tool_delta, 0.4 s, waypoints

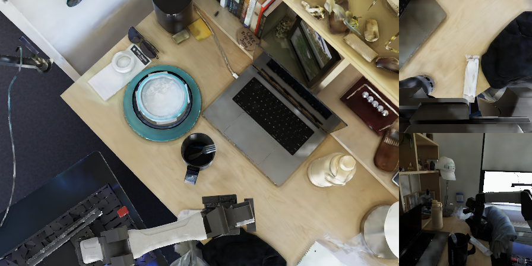R 27 1344 -27, 12 99 8, 9 7 -99, 65. Camera 1454, 0 99 16, 100 0 0

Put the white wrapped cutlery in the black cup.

R492514508491486507502
